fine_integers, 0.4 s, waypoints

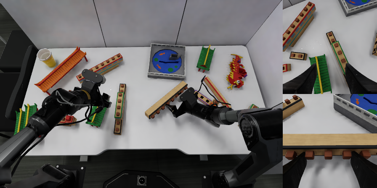R 336 -141 59, 54 57 -62, 68 -73 -8, 77. L 298 167 203, 48 -22 -85, -42 -91 -1, 51. Camera 2 -5 852, 42 2 -91, 1 -100 -2
33556,-14077,5898,-23703,-8741,-10992,7714,29778,16658,20326,28508,-6347,8053,5055

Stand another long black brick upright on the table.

37056,-14083,11314,-27370,610,-9030,3660,29770,16669,20334,28504,-6345,8060,5174
